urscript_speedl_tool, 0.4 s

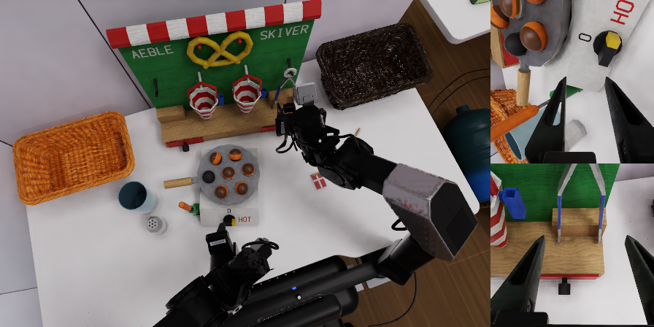R 120 697 348, -16 47 87, 98 0 17, 66. L -56 754 42, -4 70 71, 26 70 -67, 32. Camera 845, 0 96 27, 100 0 0

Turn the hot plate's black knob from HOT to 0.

speedl(in_tool([0.000, 0.000, 0.000, 0.00, 0.00, 0.00]), a=5) # right
rq_move(75) # right
speedl(in_tool([0.009, 0.041, 0.025, -0.20, 0.08, 0.54]), a=5) # left
rq_move(166) # left
